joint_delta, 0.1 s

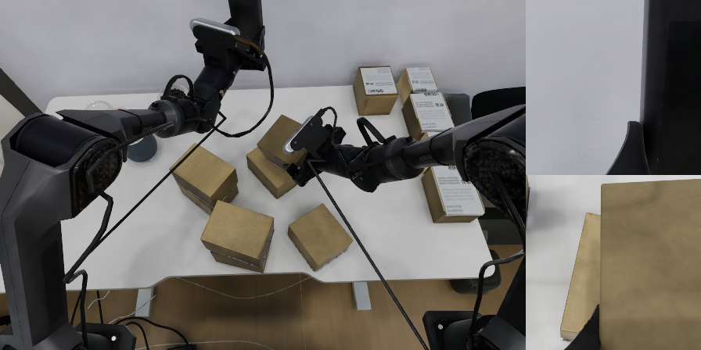R joints 27 115 -47 -12 -21 -10, 387 -77 161, 59 41 -70, 71 -68 21, 87. L joints -24 129 -82 -1 -48 2, 567 32 343, 90 -43 8, -43 -90 0, 62. Camera -1 3 770, 48 1 -88, -3 -100 -3

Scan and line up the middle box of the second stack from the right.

R496423482486679443478 L500500500500500500483
